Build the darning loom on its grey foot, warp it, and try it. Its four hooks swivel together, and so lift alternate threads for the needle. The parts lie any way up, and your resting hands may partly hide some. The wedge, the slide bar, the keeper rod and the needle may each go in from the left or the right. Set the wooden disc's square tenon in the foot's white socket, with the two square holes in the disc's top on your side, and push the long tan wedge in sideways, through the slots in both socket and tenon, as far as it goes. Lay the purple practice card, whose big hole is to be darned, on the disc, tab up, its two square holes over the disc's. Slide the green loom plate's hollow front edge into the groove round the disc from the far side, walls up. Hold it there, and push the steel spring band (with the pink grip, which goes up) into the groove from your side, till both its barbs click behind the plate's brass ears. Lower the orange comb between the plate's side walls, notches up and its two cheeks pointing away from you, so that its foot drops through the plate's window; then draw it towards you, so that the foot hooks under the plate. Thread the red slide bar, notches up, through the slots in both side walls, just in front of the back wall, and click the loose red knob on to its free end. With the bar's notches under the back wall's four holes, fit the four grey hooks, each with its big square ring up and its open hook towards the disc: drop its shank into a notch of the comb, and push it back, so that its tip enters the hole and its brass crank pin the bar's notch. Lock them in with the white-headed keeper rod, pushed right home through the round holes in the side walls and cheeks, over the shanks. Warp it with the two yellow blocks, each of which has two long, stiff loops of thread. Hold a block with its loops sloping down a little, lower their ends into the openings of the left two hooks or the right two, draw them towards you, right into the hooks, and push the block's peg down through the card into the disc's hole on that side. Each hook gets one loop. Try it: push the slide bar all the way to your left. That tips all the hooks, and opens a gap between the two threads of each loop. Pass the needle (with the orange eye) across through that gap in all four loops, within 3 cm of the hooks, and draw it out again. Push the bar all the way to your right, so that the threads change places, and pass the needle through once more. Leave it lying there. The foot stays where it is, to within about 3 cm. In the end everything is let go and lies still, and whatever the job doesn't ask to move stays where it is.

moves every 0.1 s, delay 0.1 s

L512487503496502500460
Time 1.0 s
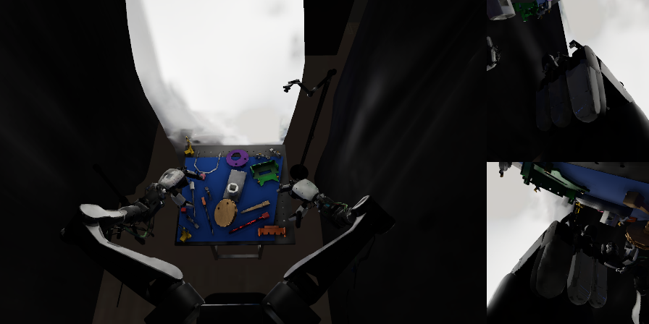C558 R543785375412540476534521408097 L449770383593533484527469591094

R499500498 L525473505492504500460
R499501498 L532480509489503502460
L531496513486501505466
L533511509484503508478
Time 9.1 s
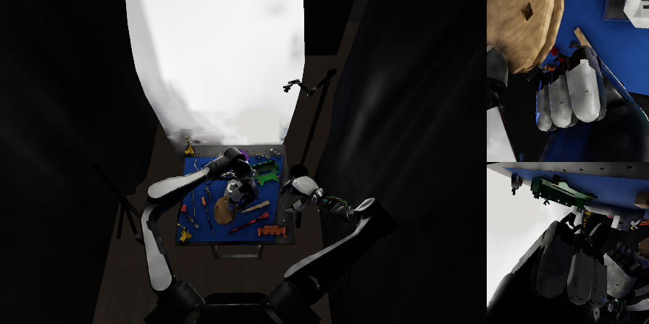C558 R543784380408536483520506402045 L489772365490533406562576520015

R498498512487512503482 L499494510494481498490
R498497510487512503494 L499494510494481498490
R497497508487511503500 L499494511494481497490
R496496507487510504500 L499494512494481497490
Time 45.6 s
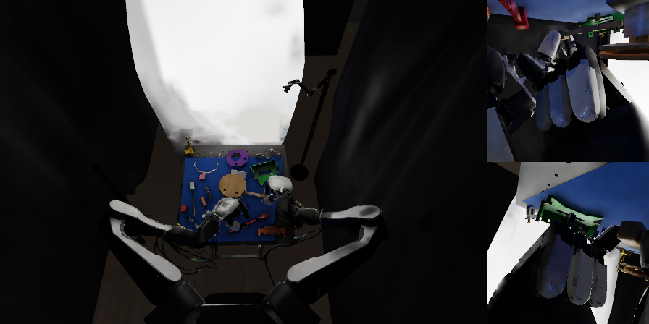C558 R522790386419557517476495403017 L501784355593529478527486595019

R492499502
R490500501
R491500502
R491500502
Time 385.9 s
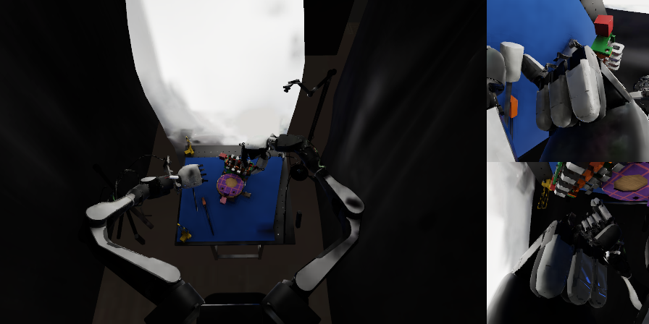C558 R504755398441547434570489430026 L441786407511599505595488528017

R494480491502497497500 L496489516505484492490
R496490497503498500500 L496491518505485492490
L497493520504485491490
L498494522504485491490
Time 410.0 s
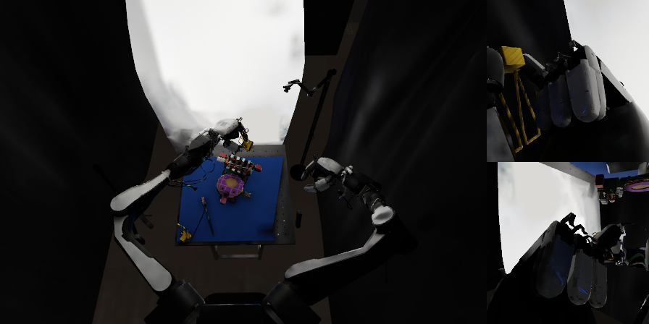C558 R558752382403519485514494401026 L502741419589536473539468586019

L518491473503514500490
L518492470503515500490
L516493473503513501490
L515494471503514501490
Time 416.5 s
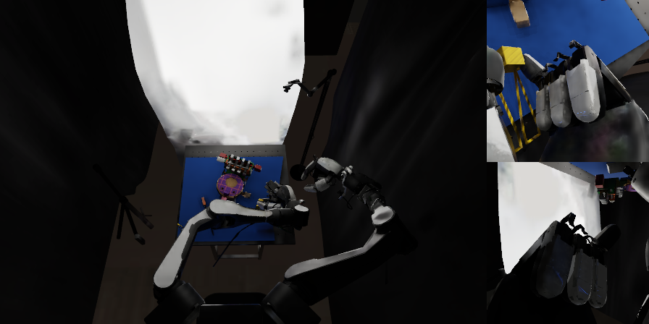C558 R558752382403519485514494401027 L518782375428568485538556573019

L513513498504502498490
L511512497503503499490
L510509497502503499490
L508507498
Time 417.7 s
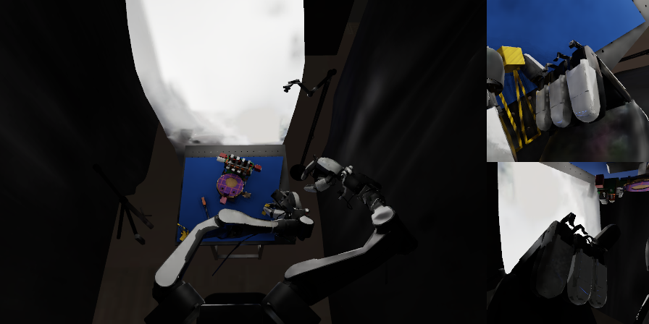C558 R558752382403519485514494401027 L524790373430571493542550576019

hold
L501502502502501499490
L500505503503501498490
L500505502
L499506500
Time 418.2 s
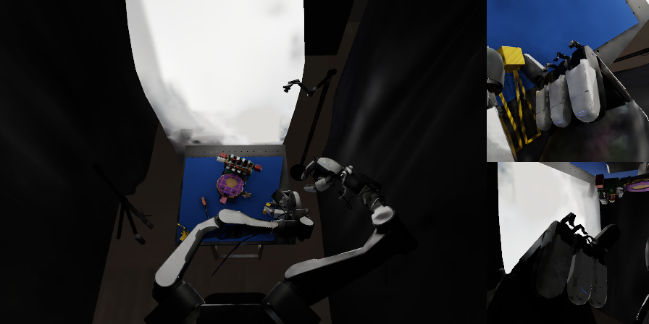C558 R558752382403519485514494401027 L525790374431572495544547577019

L499505501
L499504500
L499503500
hold
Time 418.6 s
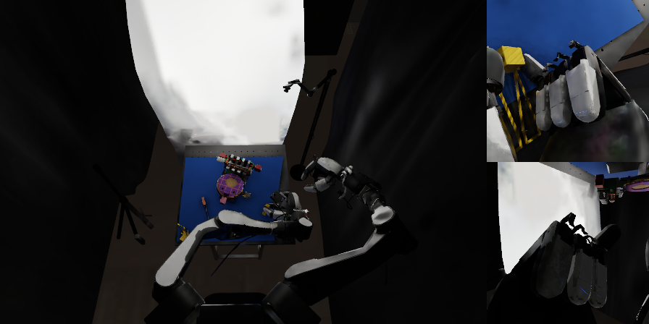C558 R558752382403519485514494401027 L524792374431572495544547577019

hold
L500500501501500500523
L500500501501500500523
L500501500500500500518
L500501499500500500512
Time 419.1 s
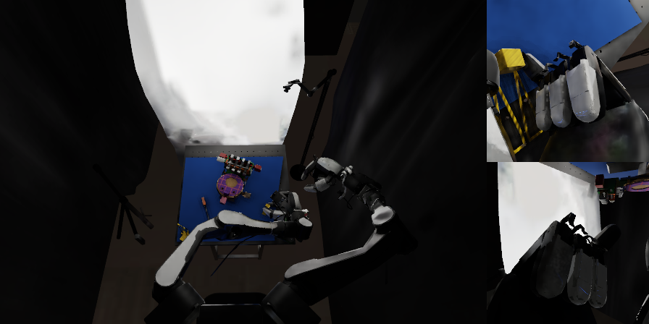C558 R558752382403519485514494401027 L524792374431572496544546577029

L500501499500500500508
L500501499500500500506
L500500500500500500505
L500500500500500500505
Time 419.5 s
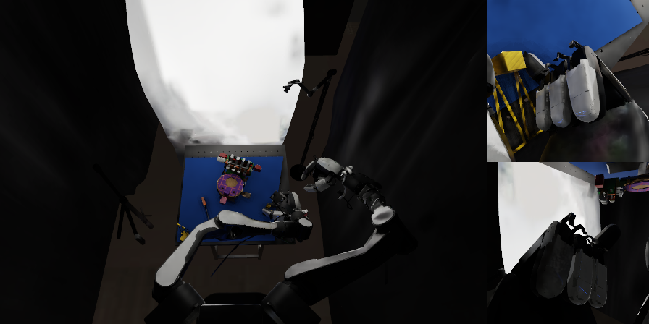C558 R558752382403519485514494401027 L524792374431572496544546577034

L500500500500500500505
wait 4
L501497502500500500508
L502494503500500500508
L504489505500500500507
L506485506500500500505
L506483507500500500505
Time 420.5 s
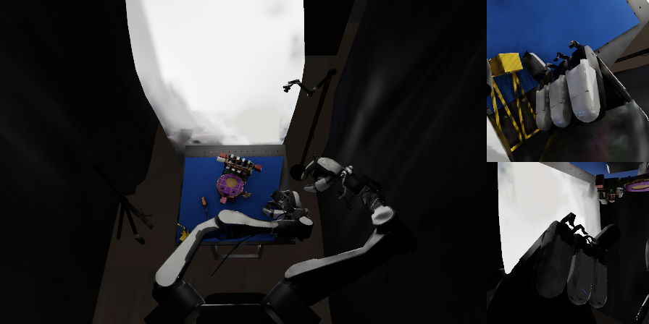C558 R558752382403519485514494401027 L525789375431572496544546577037

L506483507500500500505
L491484500500499498500
L475485494499498496500
L464486491497498496500
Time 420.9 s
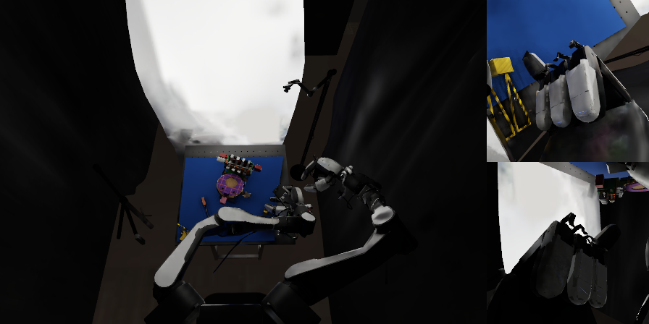C558 R558752382403519485514494401027 L525783375434575495546545577037

L470490497498498498500
L469492498497499496500
L466491495496500493500
L461489493495501492500
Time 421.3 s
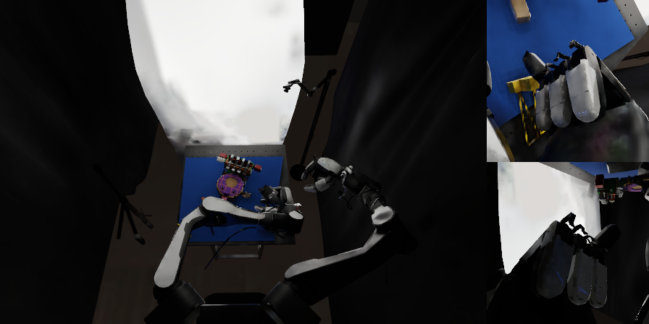C558 R558752382403519485514494401027 L514780372439579491548546575037

L468492498497500495500
L468492499494502493500
L465493495490504489500
L471493497493502492500
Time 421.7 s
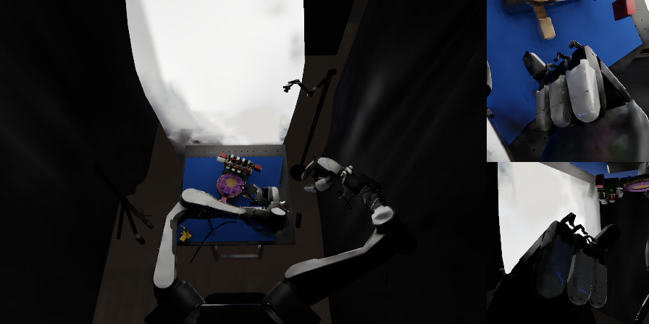C558 R558752382403519485514494401027 L503778369447584484556548567037

L474494501492503492500
L479495499489506489500
L483495499487508488500
L485496503488508488500
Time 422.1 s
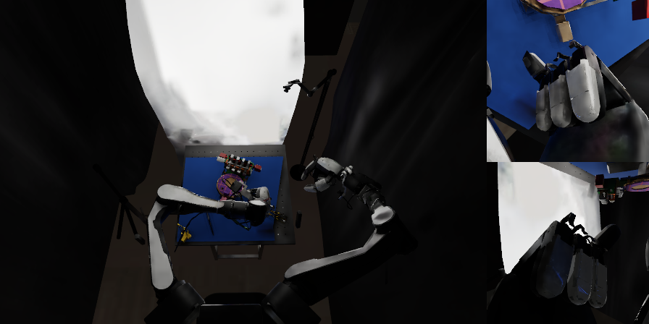C558 R558752382403519485514494401027 L495776368456586475567551555037

L492498504488509488500
L496499504488509489500
L502499505488509489500
L506500506487510489500
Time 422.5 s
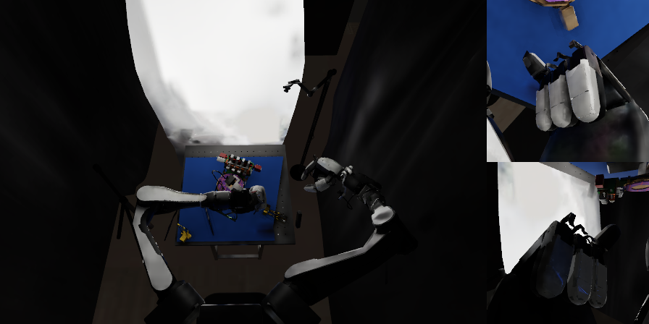C558 R558752382403519485514494401027 L495776367462586466581549533038

L510501508487509489500
L512502508488509490500
L516502509488510490500
L519502508488510490500
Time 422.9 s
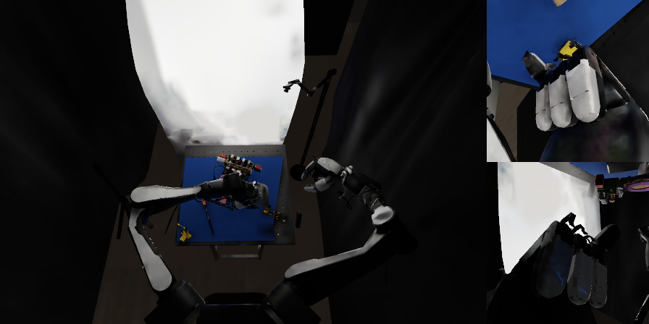C558 R558752382403519485514494401027 L500777369466583457591542508038

L522503508488510491500
L524505507487511492500
L526507507487511492500
L528507507487512493500
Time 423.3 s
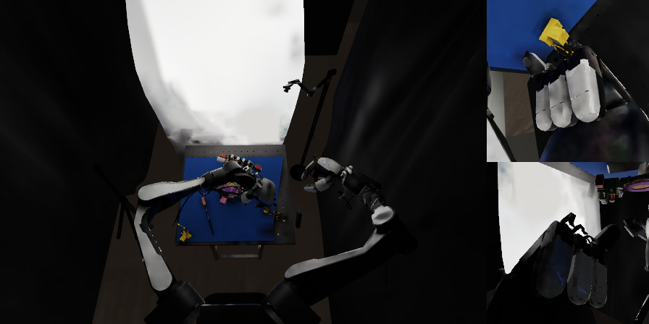C558 R558752382403519485514494401027 L509778372468580449595529486038

L528507507488512494500
L527507505490510495500
L522507503492508496500
L518507501494507497500
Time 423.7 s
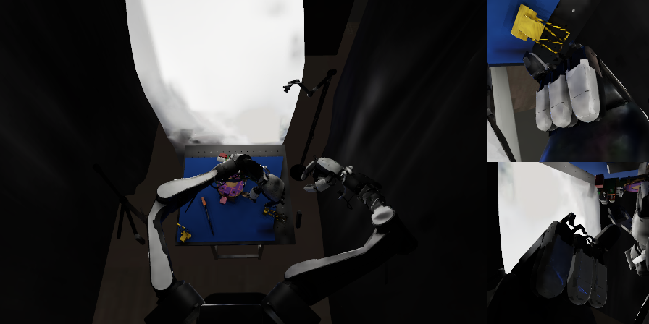C558 R558752382403519485514494401027 L518780374466576444593518468038

L514507501495505498500
L512506501496504498500
L510505500496504499500
L508504500497503499500
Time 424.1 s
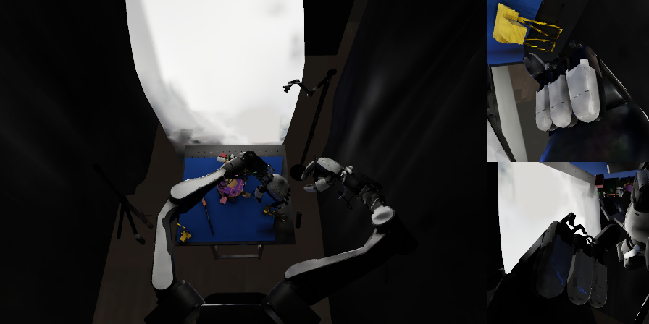C558 R558752382403519485514494401027 L523783375464573442591514462038

L508504500497503499500
L508504500497503498500
L508504500498503498500
L505503500
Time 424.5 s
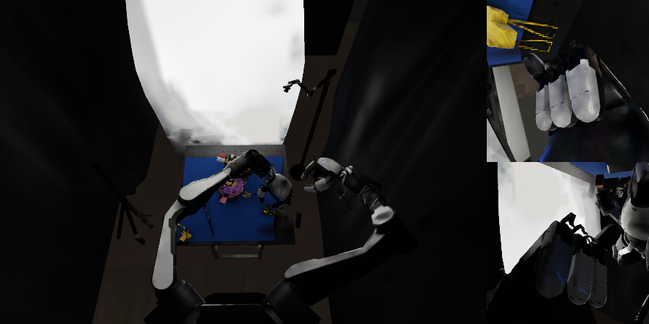C558 R558752382403519485514494401027 L525784375464572441590511458038

L503501499
hold
hold
hold
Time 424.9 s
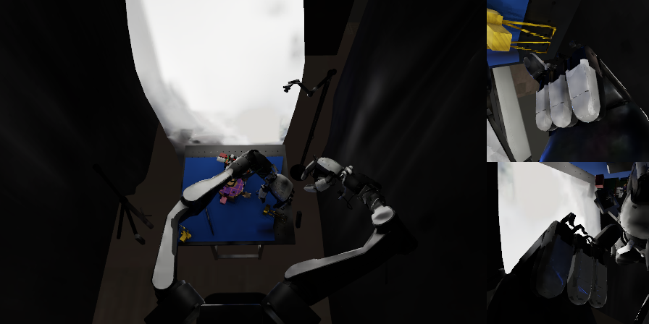C558 R558752382403519485514494401027 L526785375463572441590511457038

hold
L498506499499500500494
L497513498498500500494
L495516498
L495515498
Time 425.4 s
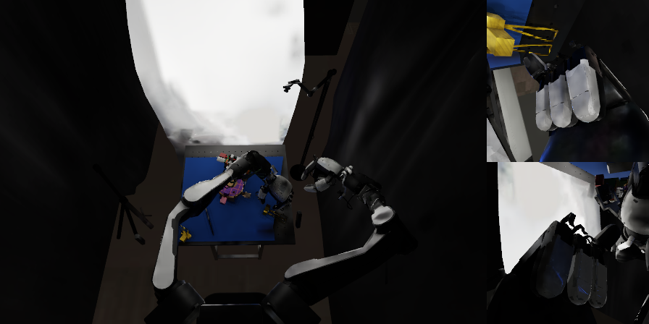C558 R558752382403519485514494401027 L525788374463571440590510457036

L497510498
L498507499
L499505499
L499505499
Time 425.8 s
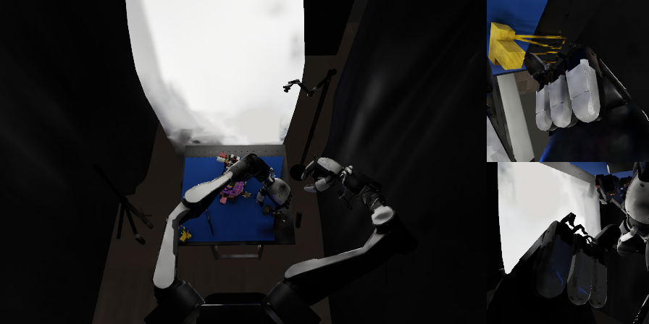C558 R558752382403519485514494401027 L524791373463571440589510456036

L500503499
hold
L500500501501500500466
L499500501501500500466
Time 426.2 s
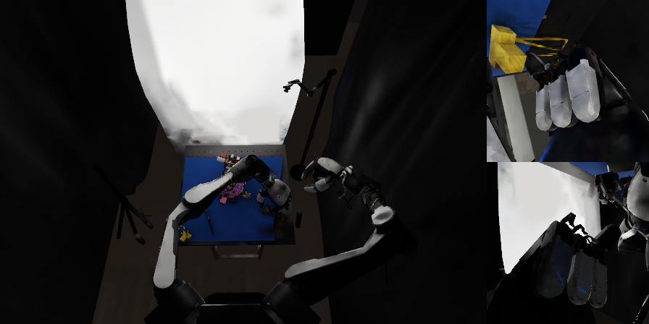C558 R558752382403519485514494401027 L524792373463571440589510456022

L499500501500500500480
L499500501500500500487
L500500501500500500487
L500500500500500500487
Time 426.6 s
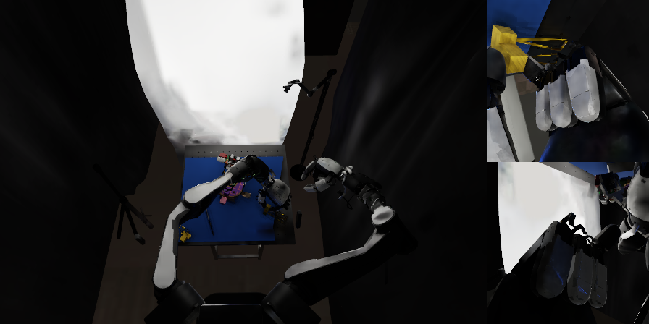C558 R558752382403519485514494401027 L524792373463571440590510456017

L500492499
L501484499
L501478500
L501475501
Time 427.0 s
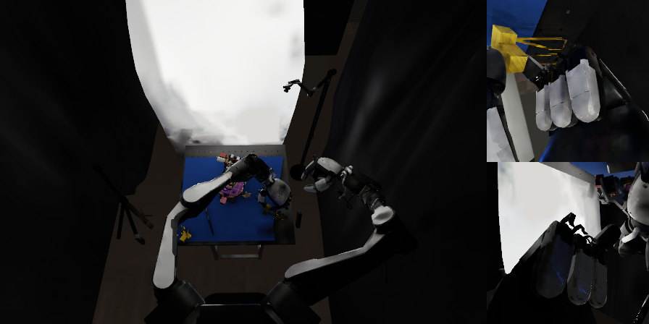C558 R558752382403519485514494401027 L524788373463571440589510456017

L500484501
L499494501
hold
hold
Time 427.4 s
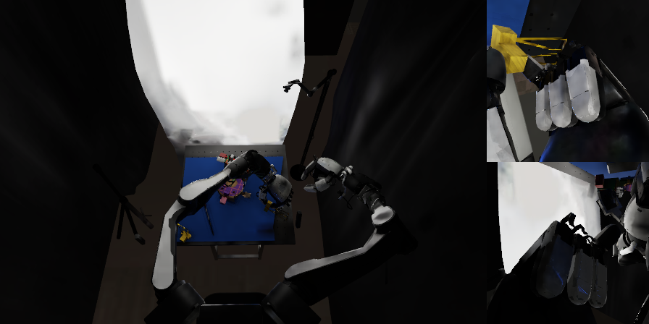C558 R558752382403519485514494401027 L525784373464572441589509456017

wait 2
L498485500502494501490
L496470501504487502490
L496470503505490500490
L492469507506489500490
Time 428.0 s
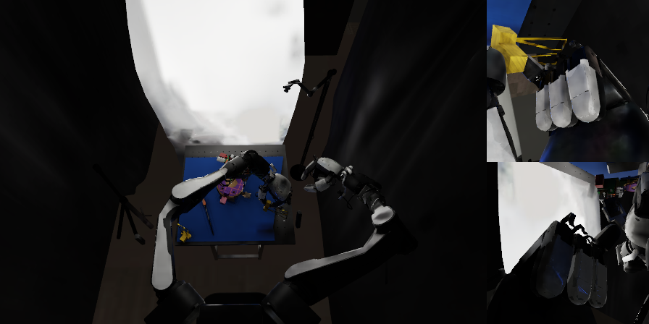C558 R558752382403519485514494401027 L524776373468572439594513467017

L486469507506485503490
L489476506505489501490
L487475508506489500490
L482473508506484502490
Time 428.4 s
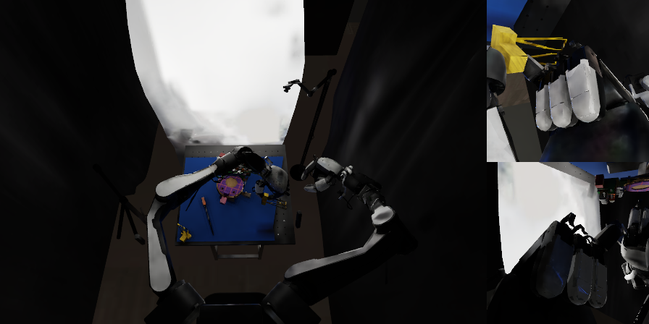C558 R558752382403519485514494401027 L520766375477574437597518486017

L487481506505490501490
L486481509506490500490
L480479510505485502490
L475476511507483503490
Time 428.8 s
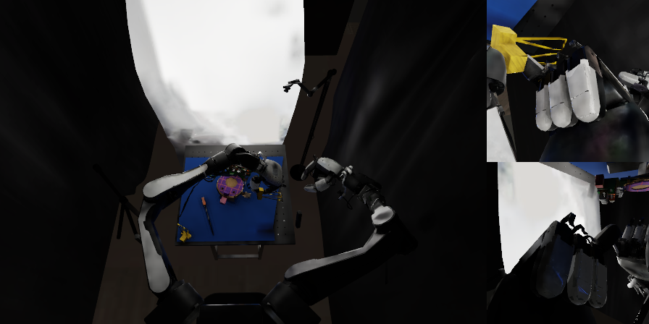C558 R558752382403519485514494401027 L513759377486577438597522505017

L473477514508482502490
L473482513507483502490
L472486512507483503490
R487507498500495499500 L474490511507484503490
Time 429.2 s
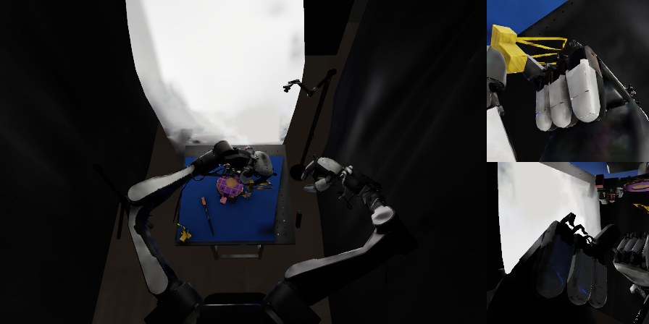C558 R558752382403519485514494401027 L503751383498582443591525533017

R474515496500489499500 L476492510506486503490
R472513499500489502500 L481495507504490502490
R467509501500491502500 L483498506504490502490
R464506502501492501500 L484499506504489502490
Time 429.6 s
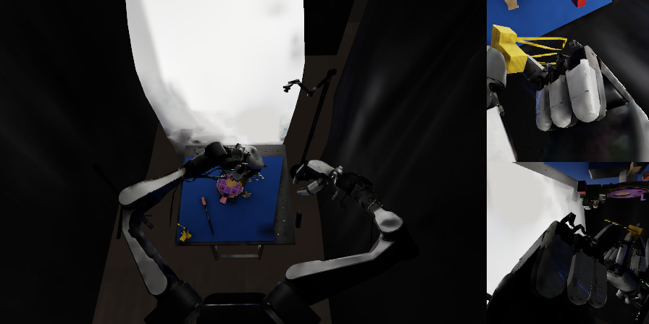C558 R549757380406520471528492404027 L496749386506586449583524550017

R460503503501492501500 L483500507504489503490
R470502501500494501500 L488500505503493502490
R469501501501494501500 L489501504503493502490
R465502501501493501500 L487503504503491502490
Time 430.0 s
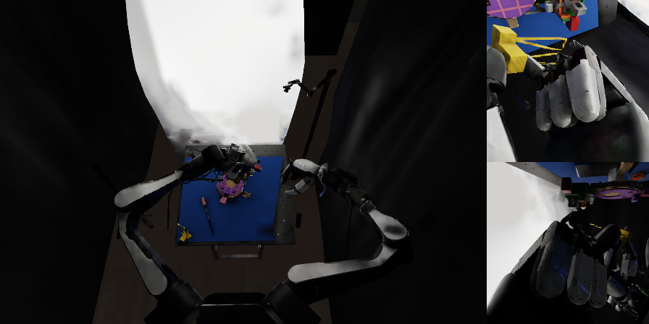C558 R538758381409520464536492407027 L491749388510588454575524562017

R459502501501492501500 L484504506504490503490
R468501499500494501500 L488503504502493502490
R468501500500491501500 L488506504503492502490
R467501501500489500500 L487508505504489502490
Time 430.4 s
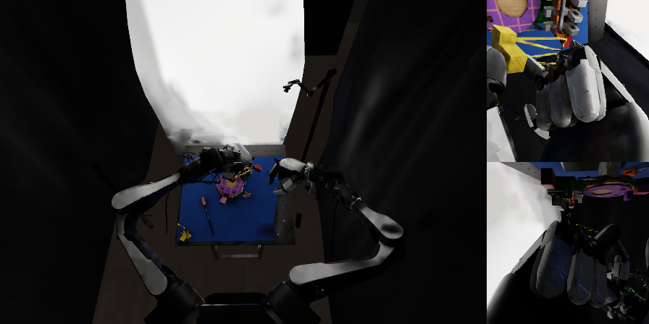C558 R526759381413519455545492411027 L486751391514590459566522572017

R464501503501488500500 L486509505504489503490
R475500502502493501500 L491506502502494502490
R488500501501497501500 L492509502502493503490
R497500500 L491513504503489503490
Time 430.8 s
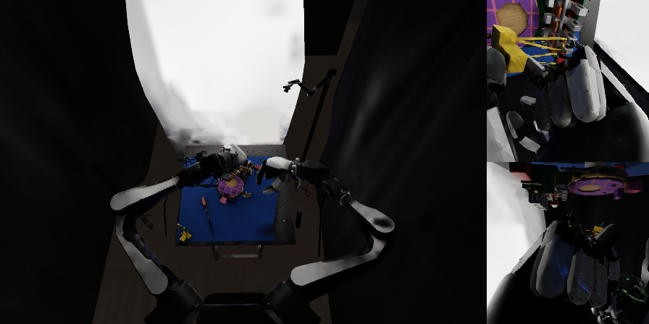C558 R516759382418519446554493416027 L482754392517592465555520581017

L489513504503489504490
L493512501503492503490
L497511500502494502490
L499509499502496502490
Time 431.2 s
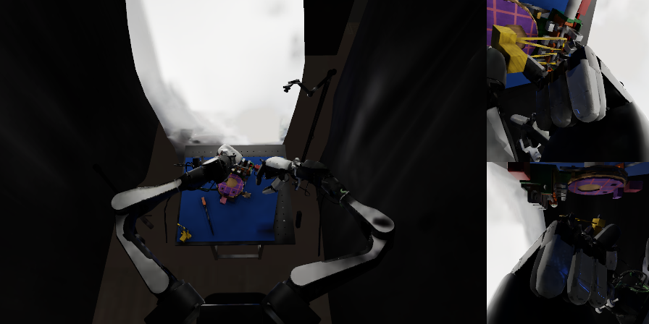C558 R516759382418519446554493416027 L479759394519594471542519589016

L499508500502496502490
L499508500501496502490
L499508500501496501490
L499507500501496501490
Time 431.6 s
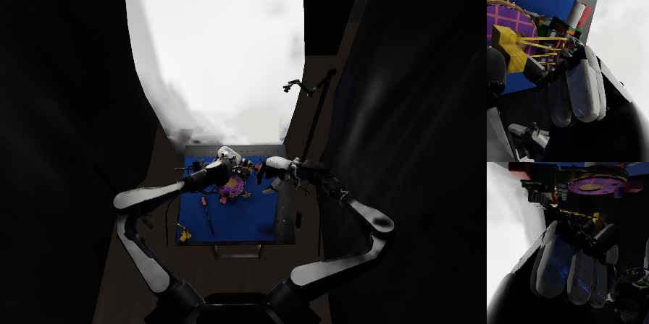C558 R516759382418519446553493416027 L478762394520595474536517592016

L499504500
hold
hold
hold
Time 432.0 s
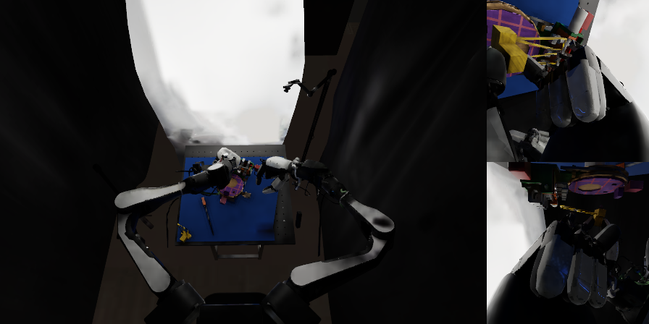C558 R516759382418519446553493416027 L478763394519595475535517592016

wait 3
L501503501501500500490
L502506501
L502505500
L501505500
L501505500
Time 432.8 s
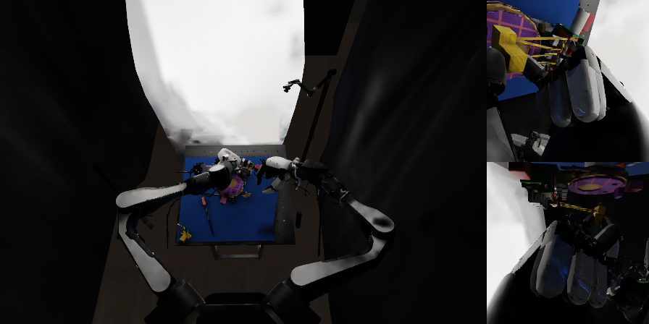C558 R516759382418519446553493416027 L478765394519595476534517593016

L500505501
L499505501
L500503501
hold
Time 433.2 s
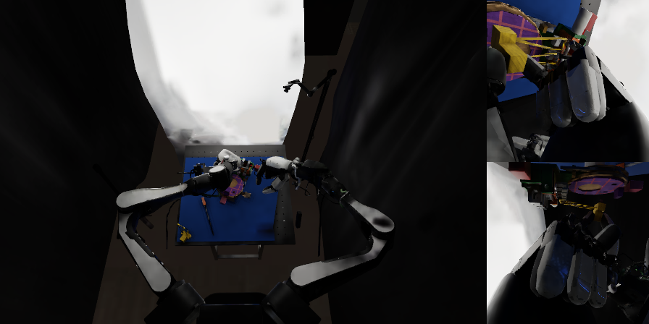C558 R516759382418519446553493416027 L478766394519595476534517592016

hold
hold
L499500501501500498490
L500501500502500497490
L499503499
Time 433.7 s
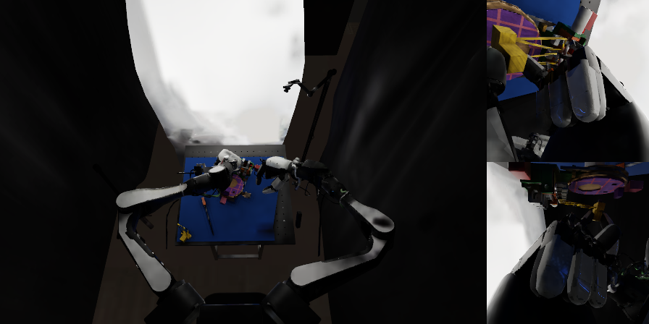C558 R516759382418519446553493416027 L479766394521595477535515593016

L500504499
L500506499
L500506500
L500505499
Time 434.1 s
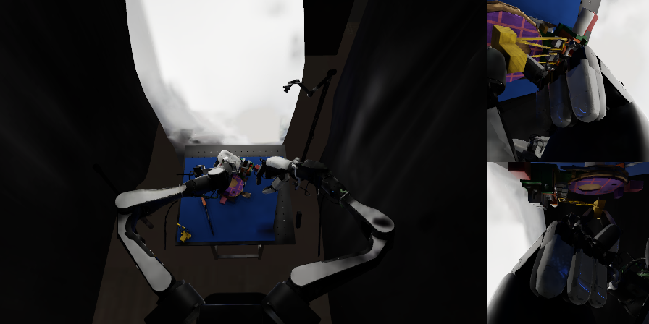C558 R516759382418519446553493416027 L479768394521595477535514593016

L501503500
L499502497
L498501494
L498500494
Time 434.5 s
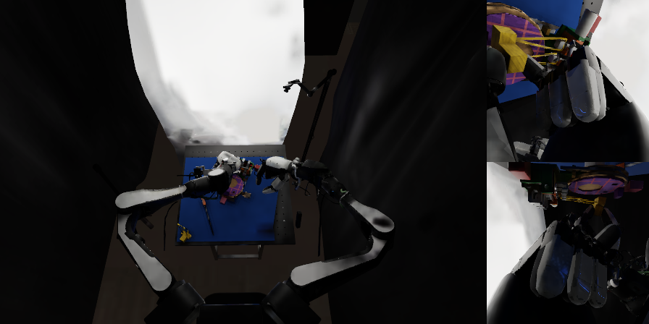C558 R516759382418519446553493416027 L479769393521595477535514593016

L498500496
L499500496
L499500497
hold
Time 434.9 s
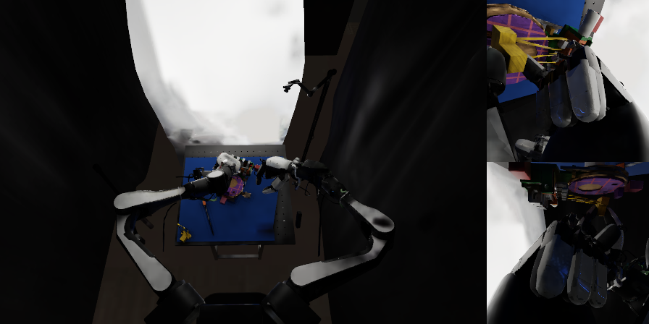C558 R516759382418519446553493416027 L478769392521595477535514593016

hold
hold
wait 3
L499500499499500500490
L498499499498500500490
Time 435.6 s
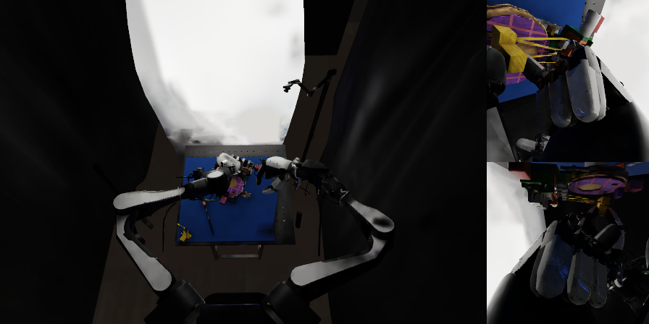C558 R516759382418519446553493416027 L478769392522595477535514593016

L498501498500500499490
L499502498503500499490
L499504498504501499490
L500504498504501498490
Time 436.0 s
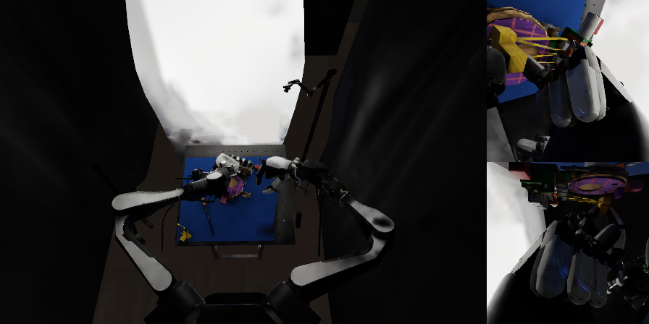C558 R516759382418519446553493416027 L477770391523595479535512593016

L499504498504501499490
L498503498504501500490
L499502498
hold
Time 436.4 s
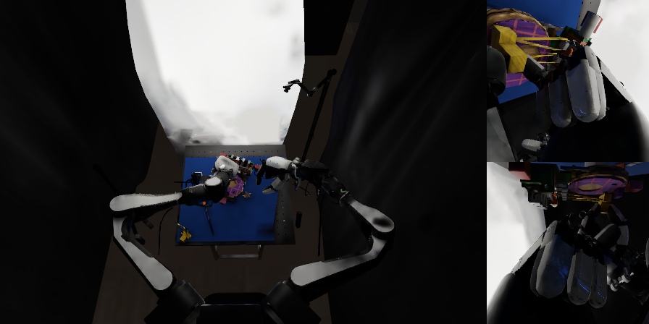C558 R516759382418519446553493416027 L477771390524596484536507593016

hold
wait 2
L501499501499500500490
hold
L500501500501501499490
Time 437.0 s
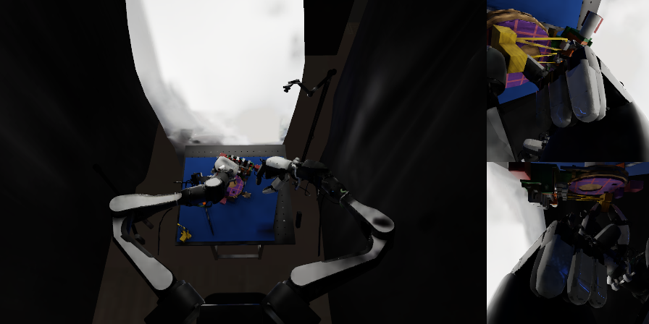C558 R516759382418519446553493416027 L477771390524596484535507593016

L499504499504501499490
L498505498505501498490
L497505497504502498490
L498504498
